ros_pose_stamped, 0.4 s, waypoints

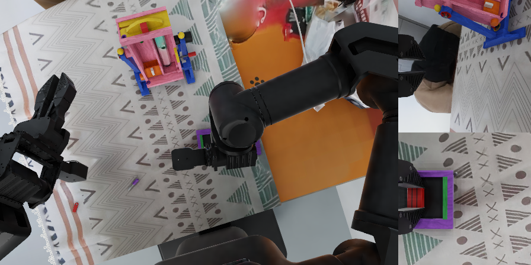R 213 -104 31, -1 1 -100, 98 -18 -1, 32. L 465 196 230, 80 -23 -55, 13 97 -22, 18. Camera 271 -55 808, -1 -1 -100, -31 -95 1
right_pose: {position: {x: 0.2126, y: -0.1043, z: 0.0311}, orientation: {x: -0.768, y: -0.640, z: 0.001, w: 0.006}}
right_gripper: {position: 0.0317}
left_pose: {position: {x: 0.4651, y: 0.1957, z: 0.2304}, orientation: {x: 0.007, y: 0.880, z: -0.130, w: 0.456}}
left_gripper: {position: 0.0181}

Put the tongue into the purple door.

right_pose: {position: {x: 0.2157, y: -0.1035, z: 0.0534}, orientation: {x: -0.768, y: -0.641, z: -0.004, w: 0.003}}
right_gripper: {position: 0.0001}
left_pose: {position: {x: 0.4651, y: 0.1955, z: 0.2304}, orientation: {x: 0.007, y: 0.881, z: -0.129, w: 0.456}}
left_gripper: {position: 0.0187}
